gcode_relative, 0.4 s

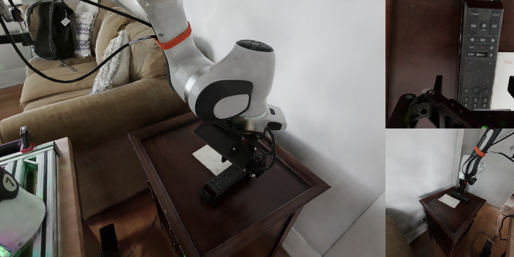R 527 -75 58, 0 -1 -100, -22 98 -1, 85. Camera 258 -366 530, 33 69 -64, 89 -45 -3

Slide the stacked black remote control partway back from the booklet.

G91 G1 X-15.5 Y-3.1 Z50.7 A-0.2 B0.0 C0.0 S87.9
